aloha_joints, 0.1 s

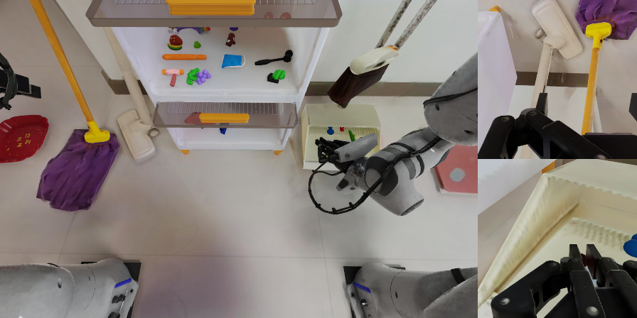R joints 18 24 -14 -156 157 114 5, 471 -286 24, 81 40 -43, 45 -90 0, 15. L joints 4 -62 8 -160 2 127 5, 352 442 393, 47 -1 -88, -2 100 -2, 89. Camera 66 3 711, 43 1 -90, 2 -100 -1
[0.061, -1.078, 0.132, -2.795, 0.041, 2.212, 0.095, 1.00, 0.318, 0.421, -0.239, -2.729, 2.736, 1.988, 0.081, 0.17]

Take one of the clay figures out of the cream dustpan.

[0.061, -1.078, 0.132, -2.795, 0.041, 2.212, 0.095, 1.00, 0.302, 0.281, -0.301, -2.889, 2.643, 1.959, 0.054, 0.00]
